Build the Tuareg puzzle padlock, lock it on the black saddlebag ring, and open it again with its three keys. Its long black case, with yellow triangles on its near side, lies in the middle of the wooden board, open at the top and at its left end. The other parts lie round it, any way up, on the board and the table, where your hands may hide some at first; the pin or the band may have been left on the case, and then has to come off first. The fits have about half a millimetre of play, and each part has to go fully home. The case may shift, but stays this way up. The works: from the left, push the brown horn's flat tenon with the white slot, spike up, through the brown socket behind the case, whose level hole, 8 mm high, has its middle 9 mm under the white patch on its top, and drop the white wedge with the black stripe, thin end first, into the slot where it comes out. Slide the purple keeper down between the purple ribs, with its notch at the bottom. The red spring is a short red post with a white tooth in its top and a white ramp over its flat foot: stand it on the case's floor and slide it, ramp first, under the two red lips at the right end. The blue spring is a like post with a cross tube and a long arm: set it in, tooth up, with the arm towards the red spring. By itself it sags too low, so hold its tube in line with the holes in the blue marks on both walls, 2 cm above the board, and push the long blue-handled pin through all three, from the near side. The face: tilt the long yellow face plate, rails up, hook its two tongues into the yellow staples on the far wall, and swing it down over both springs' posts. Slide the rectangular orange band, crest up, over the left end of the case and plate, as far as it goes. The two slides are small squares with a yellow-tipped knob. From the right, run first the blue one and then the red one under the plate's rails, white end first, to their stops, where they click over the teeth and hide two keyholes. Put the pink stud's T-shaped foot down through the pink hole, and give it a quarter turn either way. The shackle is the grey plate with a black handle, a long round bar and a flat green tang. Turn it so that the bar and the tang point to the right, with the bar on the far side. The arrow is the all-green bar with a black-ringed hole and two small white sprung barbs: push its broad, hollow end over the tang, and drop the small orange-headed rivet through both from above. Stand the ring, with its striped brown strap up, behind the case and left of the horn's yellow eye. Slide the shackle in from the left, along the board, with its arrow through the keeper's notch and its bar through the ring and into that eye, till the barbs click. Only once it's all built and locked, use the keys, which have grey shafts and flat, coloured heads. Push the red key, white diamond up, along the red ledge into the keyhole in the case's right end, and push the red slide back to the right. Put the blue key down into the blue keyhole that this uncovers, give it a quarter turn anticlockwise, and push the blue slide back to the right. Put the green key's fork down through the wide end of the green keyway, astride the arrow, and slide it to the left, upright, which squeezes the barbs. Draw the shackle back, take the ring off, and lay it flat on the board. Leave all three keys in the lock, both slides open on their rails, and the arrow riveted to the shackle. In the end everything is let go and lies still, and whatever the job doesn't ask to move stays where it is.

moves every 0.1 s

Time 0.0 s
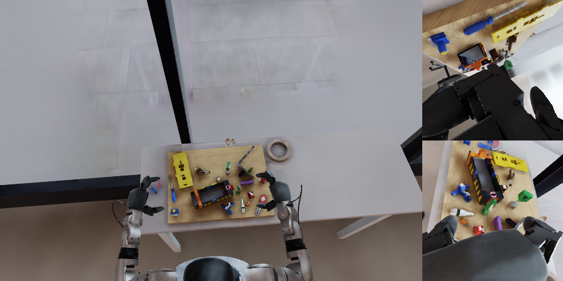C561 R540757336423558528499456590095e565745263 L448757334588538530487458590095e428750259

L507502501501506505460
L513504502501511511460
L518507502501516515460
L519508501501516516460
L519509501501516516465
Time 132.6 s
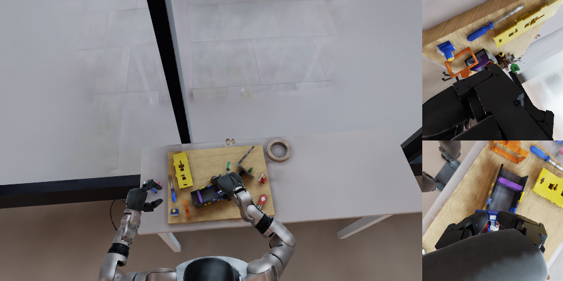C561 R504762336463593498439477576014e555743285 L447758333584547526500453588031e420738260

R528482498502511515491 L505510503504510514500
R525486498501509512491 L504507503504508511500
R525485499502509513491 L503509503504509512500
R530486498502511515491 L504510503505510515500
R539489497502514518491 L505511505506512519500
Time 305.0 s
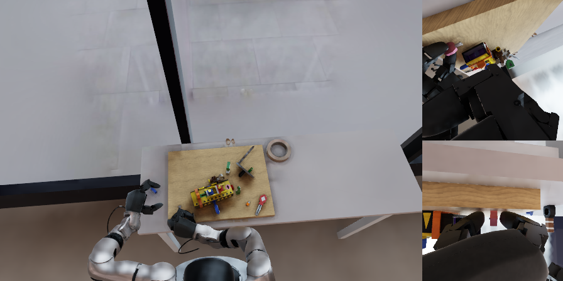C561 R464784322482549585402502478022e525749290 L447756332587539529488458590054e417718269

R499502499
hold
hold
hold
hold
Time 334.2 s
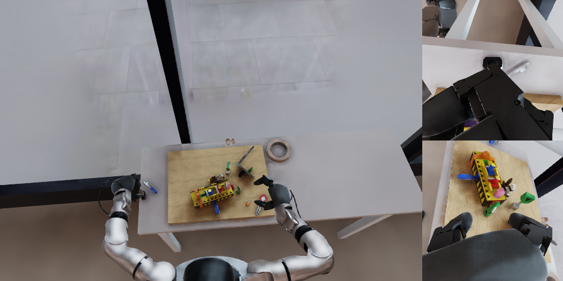C561 R539757333424559528499455589055e573718272 L422776343549587507484501599030e425722284

L500507499
L500507499
L500508499
L501509499
L500507499500498500487
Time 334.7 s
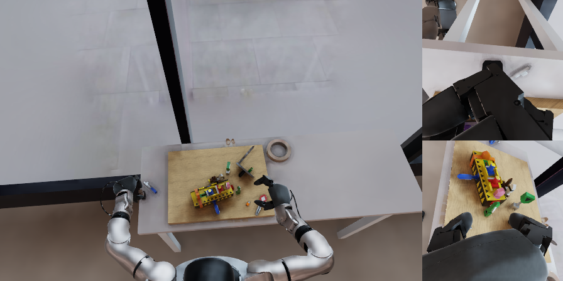C561 R539757333424559528499455589055e573718272 L423779344548587507484501599029e425724285

L500506499500498500487
L499504499500498500475
L499503498500499499480
L498501498500499499491
L499501499500499499491
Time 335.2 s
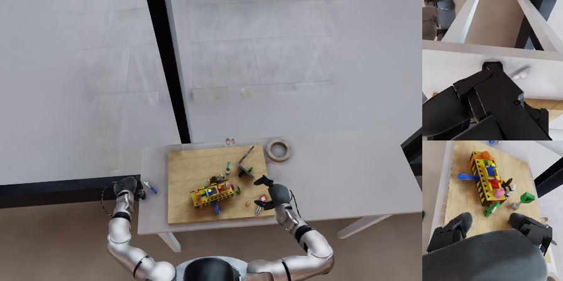C561 R539757333424559528499455589055e573718272 L423780344548587507484500599012e426725285

L499501499499499499491
L499501499
L500501499
L500501499
hold
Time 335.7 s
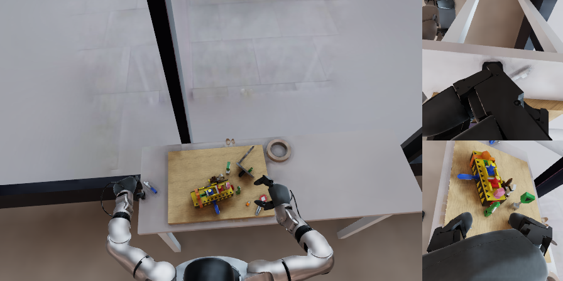C561 R539757333424559528499455589055e573718272 L422780344549587508483501599012e426725285

hold
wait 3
L500489499
L500477499
L502479500
L504490502
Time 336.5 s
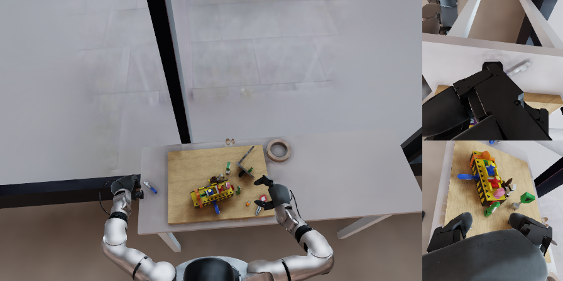C561 R539757333424559528499455589055e573718272 L422775343549587507482502598012e424721283

L502497502
L500496503
L500496503
L500496503
L500497502
L500498502
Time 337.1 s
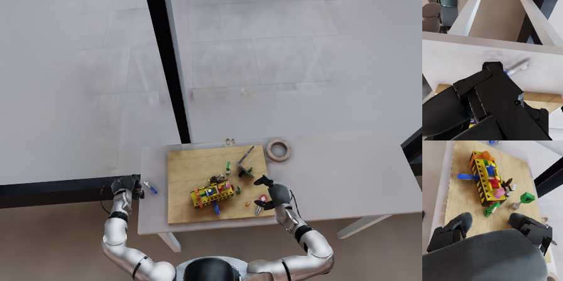C561 R539757333424559528499455589055e573718272 L423774343549587507483502598012e424721283

L500498501
hold
hold
hold
hold
L513493502
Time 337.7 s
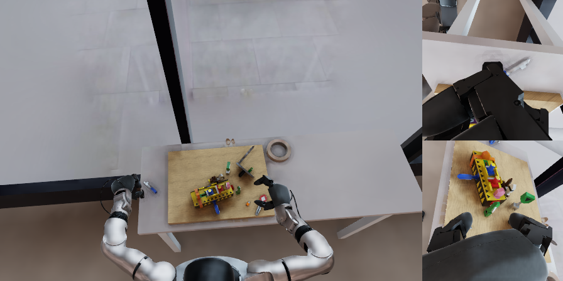C561 R539757333424559528499455589055e573718272 L423774343549587507483502598012e424720283

L527487504
L536484504500501500491
L525491501
L525491501
L529487503
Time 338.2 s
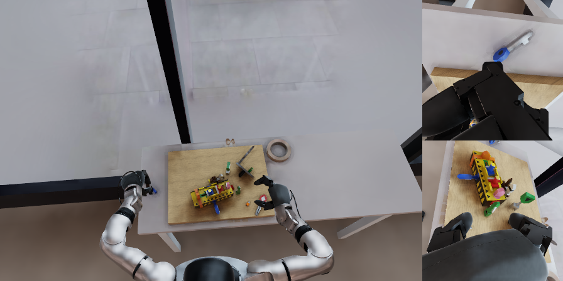C561 R539757333424559528499455589055e573718272 L434768345548587507484501599012e425717285

L537483505
L526490502
L527492502500500499491
L532490503
L540487505500501499491
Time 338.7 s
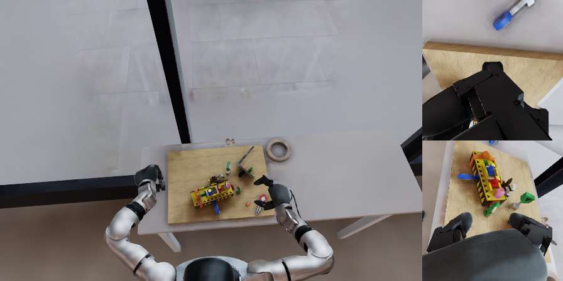C561 R539757333424559528499455589055e573718272 L448762347549587508484500599012e428715289

L526492503
L526496503
L533498504500501499491
L542497506
L525497505
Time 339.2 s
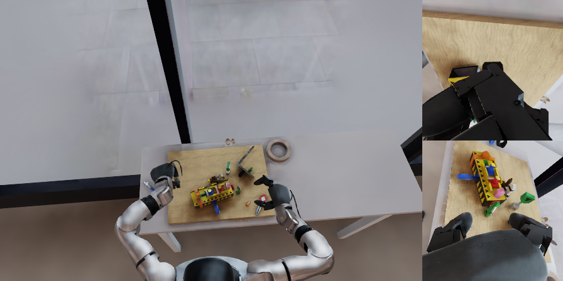C561 R539757333424559528499455589055e573718272 L463761349549587506486501599012e436716295

L524500505
L530504505
L540507506501501499491
L523504505
L522506505
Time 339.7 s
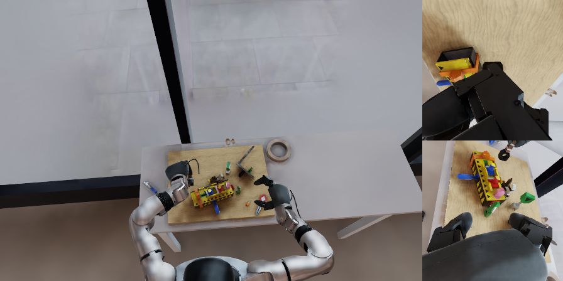C561 R539757333424559528499455589055e573718272 L475763352550587507486500599012e445719300

L526508504
L531509503
L522507505
L513505503
L507507503
